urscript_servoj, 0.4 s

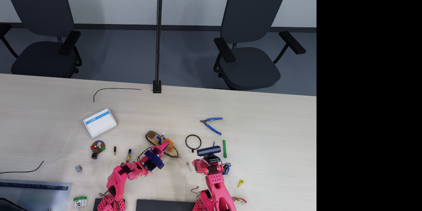R joints -15 -54 49 67 91, 158 -146 95, 46 11 -88, 23 -97 0, 18. L joints 43 23 42 -66 2, 233 -25 107, 75 -67 1, 1 -1 -100, 6. Camera -105 24 878, 57 0 -82, 4 -100 3
servoj([-0.2544, -0.9494, 0.8629, 1.1645, 1.5936]) # right
rq_move(214) # right
servoj([0.7507, 0.3969, 0.7406, -1.1555, 0.0417]) # left
rq_move(243) # left

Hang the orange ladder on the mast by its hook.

rq_move(215) # right
servoj([0.7107, 0.4033, 0.7458, -1.1727, 0.0405]) # left
rq_move(250) # left
